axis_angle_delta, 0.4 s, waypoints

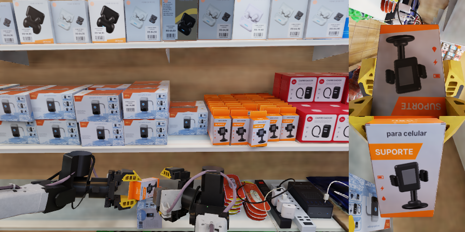R 272 -129 181, 60 79 -12, 32 -10 94, 86. L 263 -51 189, 23 -96 -18, 34 -10 94, 48. Camera -321 -173 577, 96 1 -26, 1 -100 0

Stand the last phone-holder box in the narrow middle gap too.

right position: 2.2 2.5 -1.0; rotation: 0.20 -0.13 0.97 2.5; gripper: 8.7
left position: -0.1 0.0 0.1; rotation: -0.47 -0.87 -0.14 0.2; gripper: 0.6
